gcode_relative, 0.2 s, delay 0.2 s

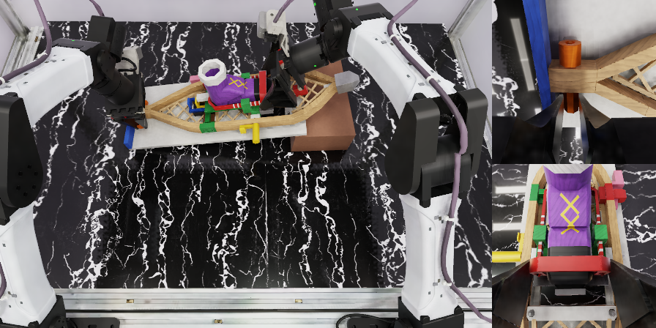R 471 -60 123, 0 86 -51, 100 -1 -1, 82. L 444 218 30, 28 -16 -95, 0 -99 17, 15. Camera -10 -11 724, 45 -1 -89, 0 -100 1

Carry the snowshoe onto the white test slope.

T1 G91 G1 X0.1 Y-0.5 Z-3.5 A0.0 B0.0 C0.0 S69.4
T2 G91 G1 X0.0 Y0.0 Z0.0 A0.0 B0.0 C0.0 S0.0
